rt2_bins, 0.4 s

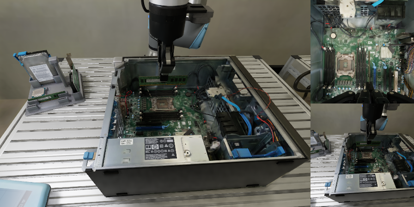R 415 -34 213, 1 -1 -100, 100 -1 1, 2. Camera 761 -85 469, -69 6 -72, 7 100 1

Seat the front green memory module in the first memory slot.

0 122 132 53 128 128 128 255
